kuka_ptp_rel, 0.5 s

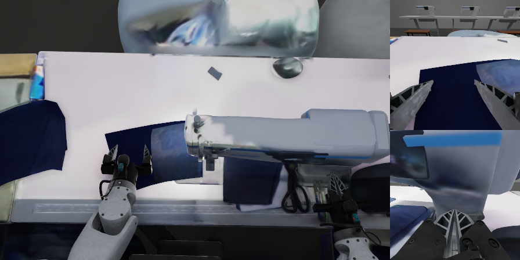R joints 47 76 -62 -93 25 -18 32, 289 -393 91, 97 8 -23, 9 -100 0, 0. L joints 116 -72 -71 -99 -19 7 22, 374 176 9, 86 1 -51, 2 -100 0, 82. Camera 95 -22 1112, 30 1 -95, 2 -100 0

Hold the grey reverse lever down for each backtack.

L: PTP_REL {A1 -5.87, A2 -1.90, A3 0.04, A4 3.87, A5 -0.73, A6 2.43, A7 -0.02}
L: GRIP(82.6)
